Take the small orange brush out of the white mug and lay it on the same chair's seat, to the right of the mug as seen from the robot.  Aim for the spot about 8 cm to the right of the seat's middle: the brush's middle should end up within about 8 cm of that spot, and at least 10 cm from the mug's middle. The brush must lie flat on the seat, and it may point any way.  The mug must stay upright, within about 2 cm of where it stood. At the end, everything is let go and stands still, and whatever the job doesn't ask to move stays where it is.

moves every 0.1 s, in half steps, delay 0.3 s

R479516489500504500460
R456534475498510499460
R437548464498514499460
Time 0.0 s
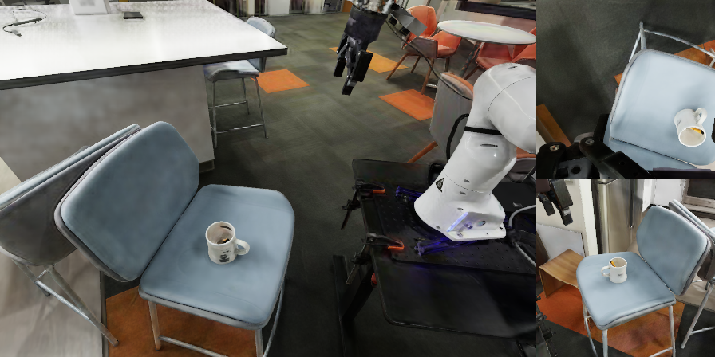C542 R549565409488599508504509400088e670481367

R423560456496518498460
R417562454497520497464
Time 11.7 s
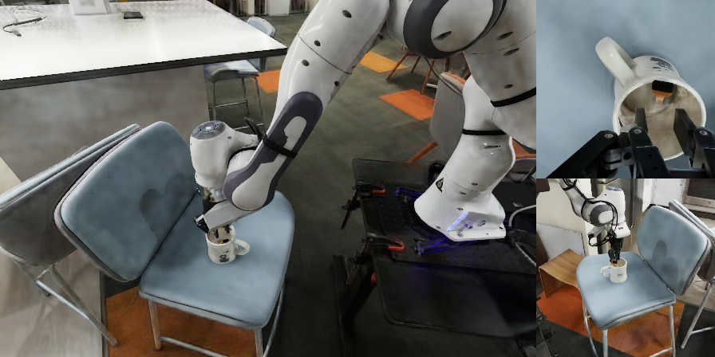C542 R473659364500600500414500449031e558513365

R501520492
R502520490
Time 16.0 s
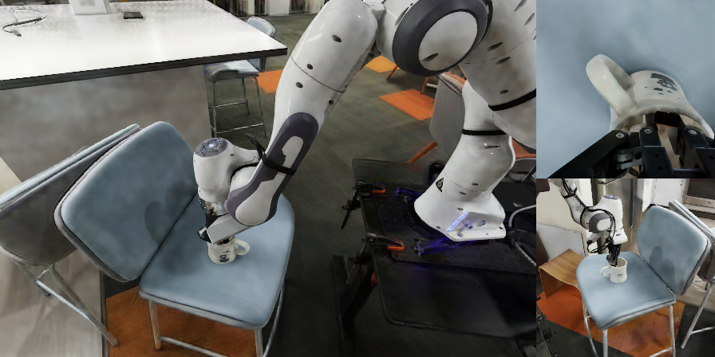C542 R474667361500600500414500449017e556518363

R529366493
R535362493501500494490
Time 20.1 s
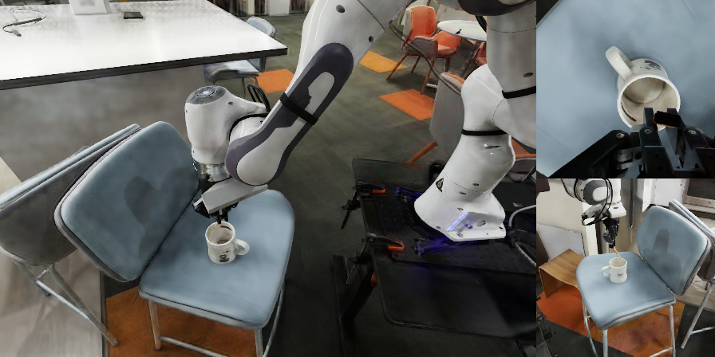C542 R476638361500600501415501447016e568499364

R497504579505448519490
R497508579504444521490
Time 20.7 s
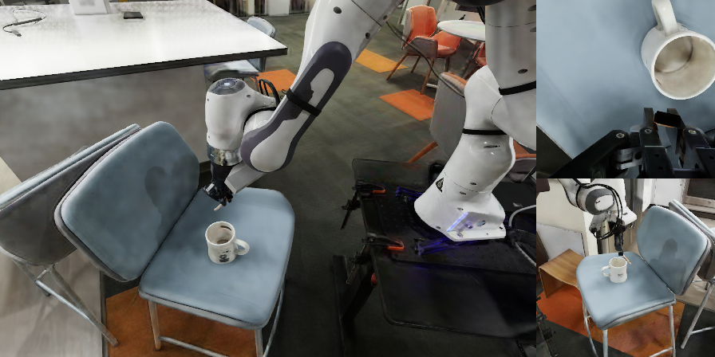C542 R476639379491599505434498425016e569498370

R492536544503440523490
R489548541503442523490
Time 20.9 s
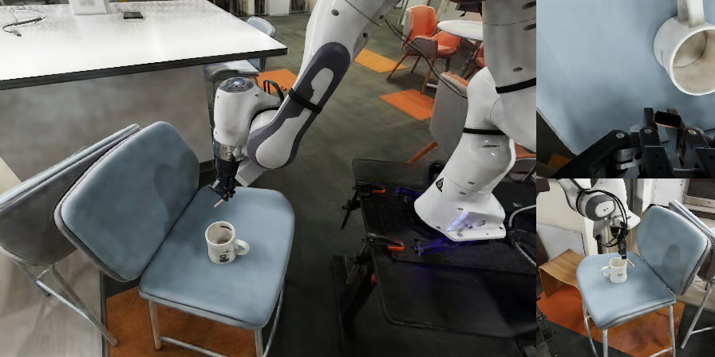C542 R476640384487599505445497416016e569498374

R487560536504442521490
R484568532503442523490
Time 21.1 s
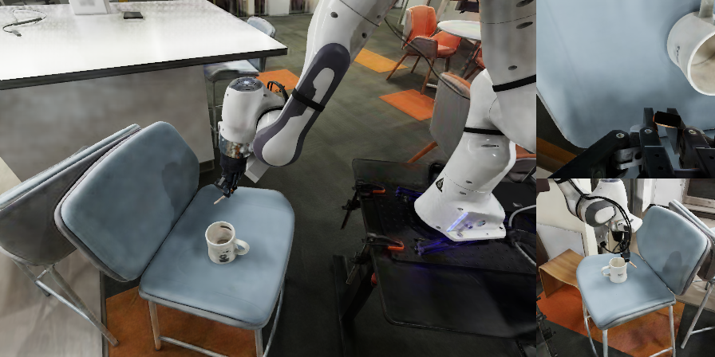C542 R477642389482598504458496409016e569498379

R483576525503442523490
R480582522504442526490
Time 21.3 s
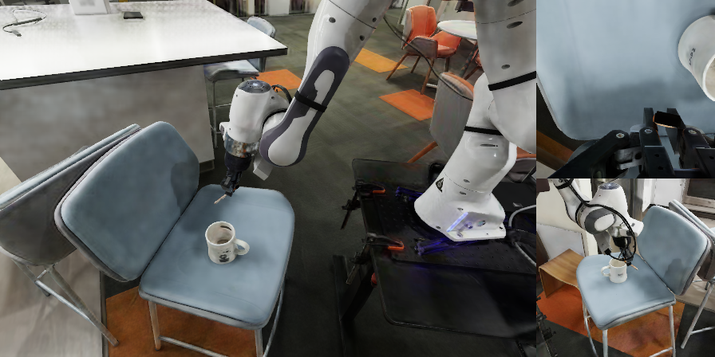C542 R477644392478598503471496404016e569499383

R480592517502446525490
R477598512502450525490
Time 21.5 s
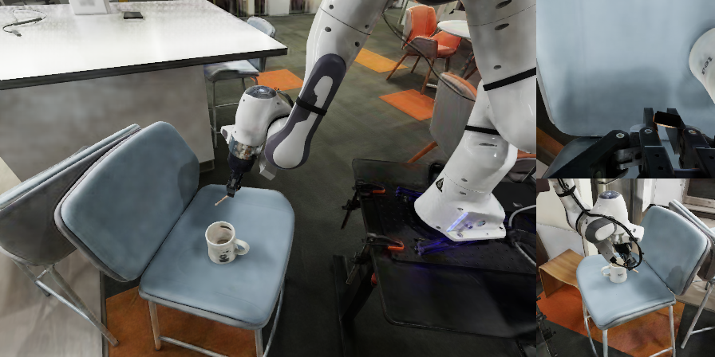C542 R478649395474597501485497401016e567503388

R471578507500462520490
R470580505499476517490
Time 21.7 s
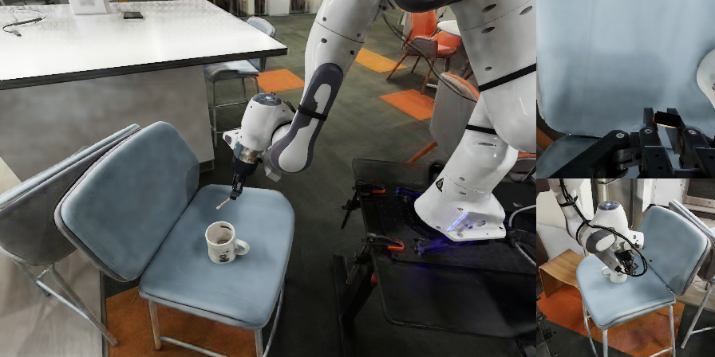C542 R479653397472596499495498400016e566506392

R468574504498488514490
R467566501499494513490
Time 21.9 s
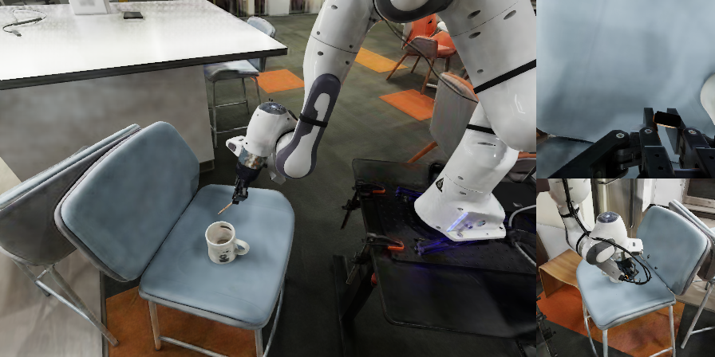C542 R480661398468595496511499401016e564512398

R477562503499496513490
R483554508500496511490
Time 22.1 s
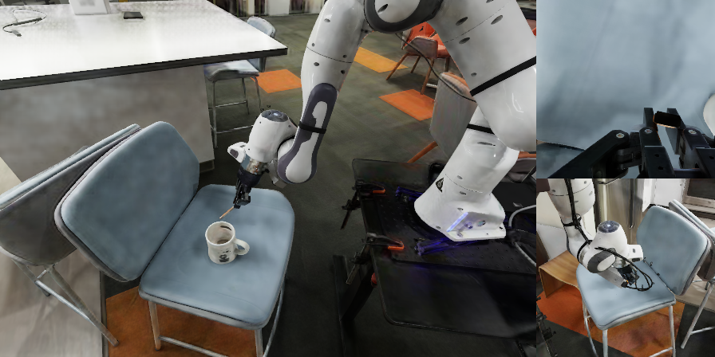C542 R480667398467594494516500401016e562517401

R487548510502496512490
R489540511501496509490
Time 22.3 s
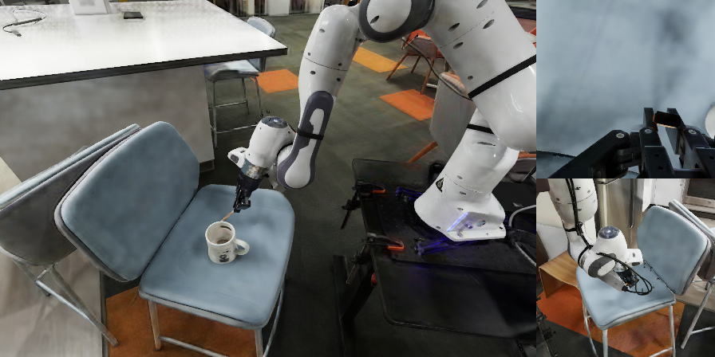C542 R480672398467594493517499401016e561522402

R489540511501496509490
R487538510501498509490
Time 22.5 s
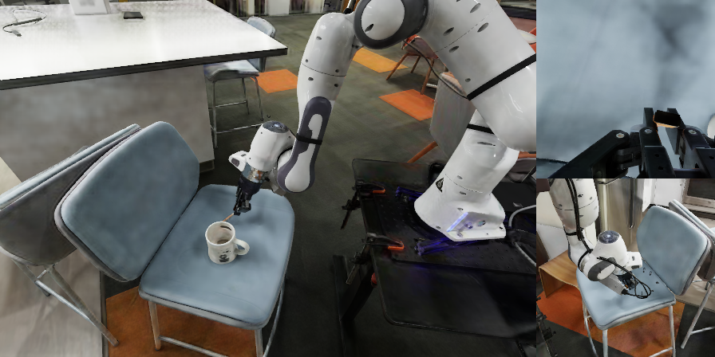C542 R481675398466594493517499401016e560524403

R487538510501498509490
R487540510501498507490
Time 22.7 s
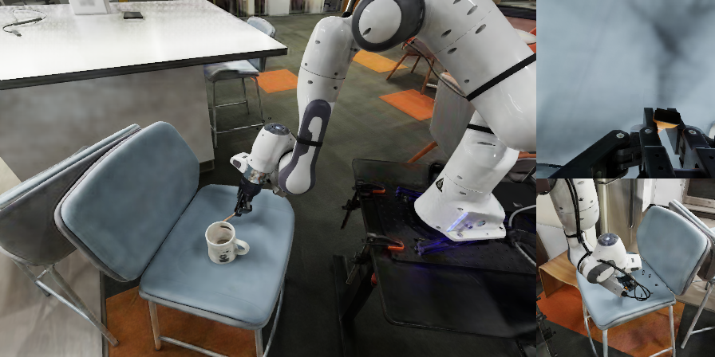C542 R481676398466594493517499402016e560526403

R487540510501498507490
R486538512501498507490
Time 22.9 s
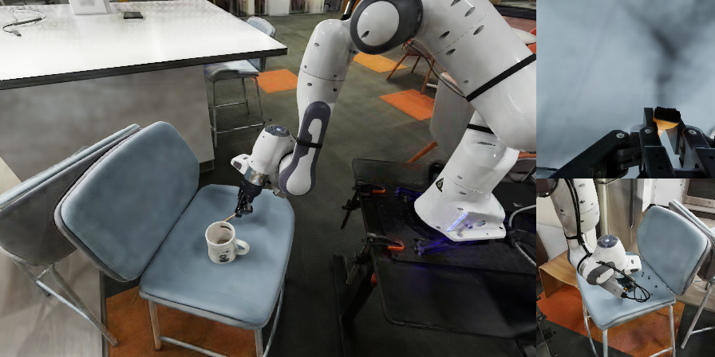C542 R482678398466594493517499402016e559527403

R485532511503498508490
R485526511503498508490
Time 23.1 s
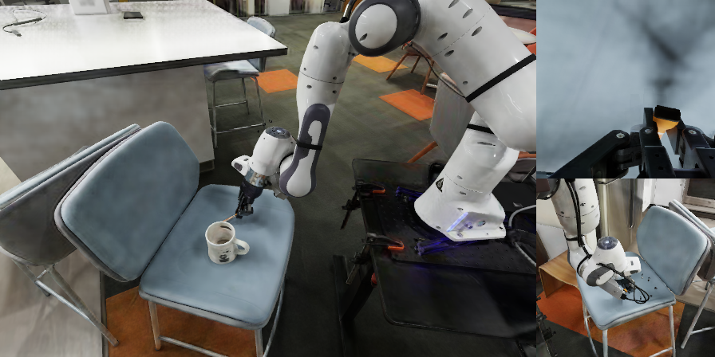C542 R482679398466594492517498402016e559528403

R483522510503498508490
R483518510503498508490
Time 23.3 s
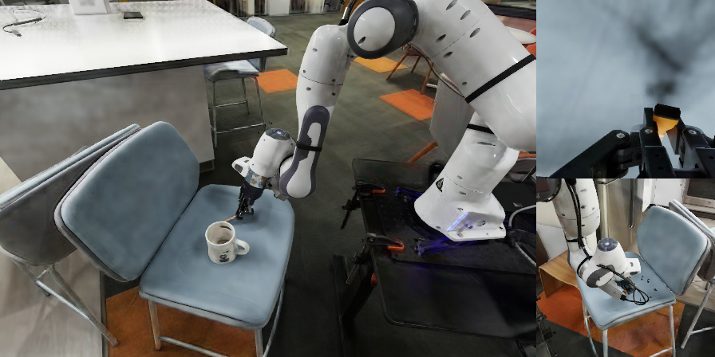C542 R482681398466594492517498402016e559529403

R483516510501498507490
R483516510501498507490
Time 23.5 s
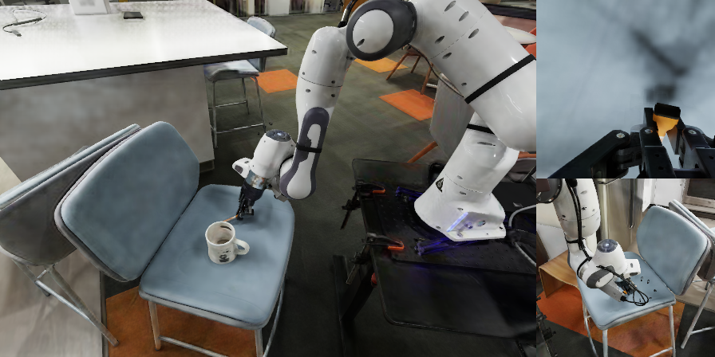C542 R482681398466594492517498402016e558530403

R483516510501498507490
R483516510501498507490
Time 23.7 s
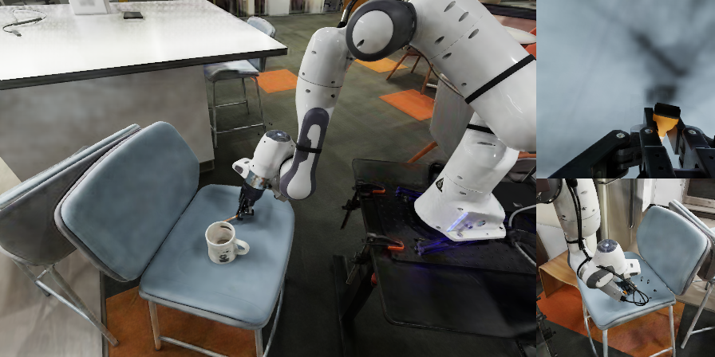C542 R482681398466594493518499402016e558530403

R485516511501498507490
R487516510501498507490
R491514507
R493510506
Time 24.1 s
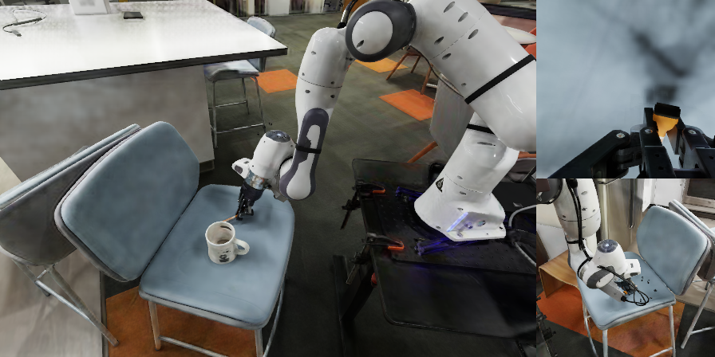C542 R482682398465593493518499402016e558530403

R495506507
R495504507
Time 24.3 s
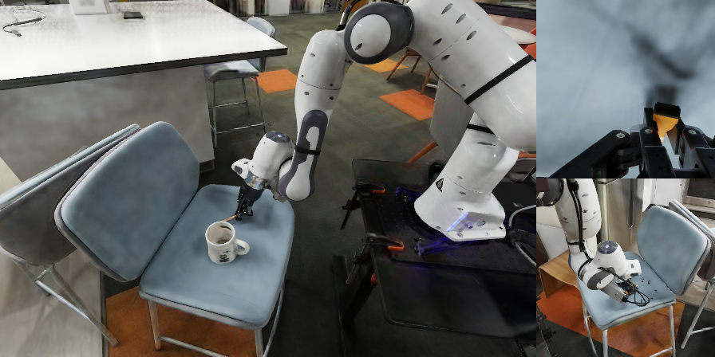C542 R481682399464593493519499402016e558532403

R496504505
R496504505
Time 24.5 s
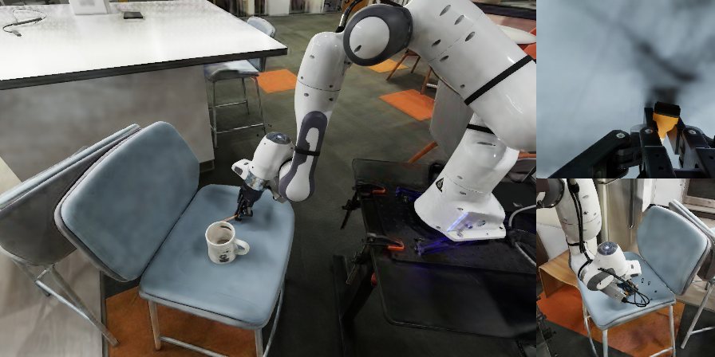C542 R481683399464593493519500402016e558532404

R496502505
R496502505
R496502505
R496502505
R496502505
R496502505
R498502504
hold
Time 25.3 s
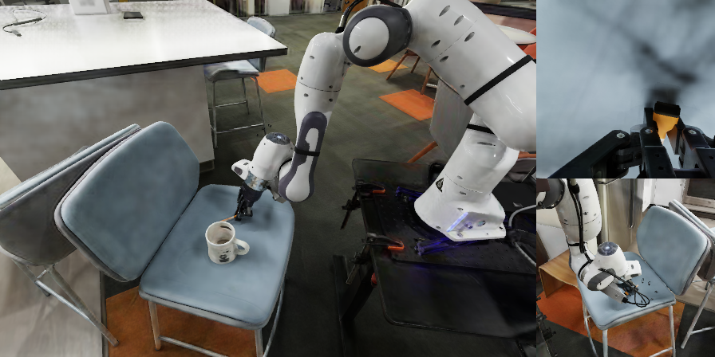C542 R481683399464593493519500402016e558533404

hold
hold
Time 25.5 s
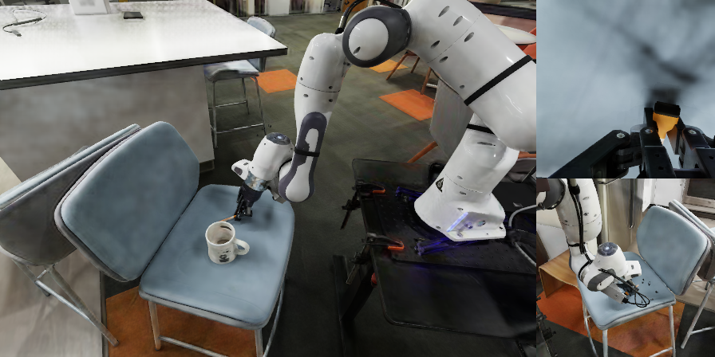C542 R480683399463593493519500402016e558533404

hold
R501498503500502500540
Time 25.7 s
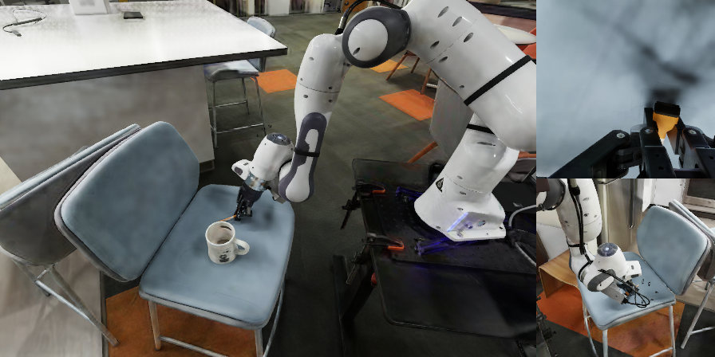C542 R480684399463592493519500402016e558533404

R501498503500502500540
R501492503500502500540
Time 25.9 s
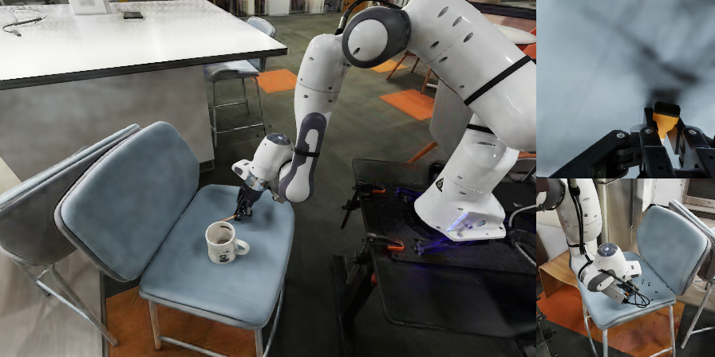C542 R480684399462592493519500402016e558533404

R501484503500502500540
R504444506500500500540
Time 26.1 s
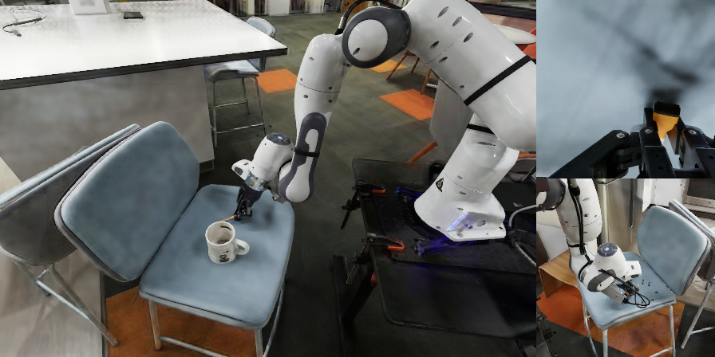C542 R480684399462592493519500402016e558533404

R506402511500500500540
R512364514500500500536
